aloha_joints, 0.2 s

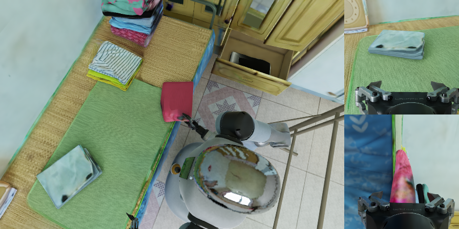R joints -109 74 17 90 -57 -22 60, 223 -325 22, 95 -32 -1, 1 0 100, 95. L joints 111 -77 -73 -137 -19 34 39, 303 335 180, 79 -20 -58, -26 -97 -2, 103. Camera 144 50 1233, 11 -28 -95, -93 -37 0
[1.943, -1.344, -1.275, -2.386, -0.326, 0.595, 0.674, 1.00, -1.904, 1.283, 0.298, 1.573, -0.993, -0.387, 1.040, 0.91]

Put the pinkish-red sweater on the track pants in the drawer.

[1.943, -1.344, -1.275, -2.386, -0.326, 0.595, 0.674, 1.00, -1.886, 1.267, 0.289, 1.567, -0.976, -0.395, 1.042, 0.87]
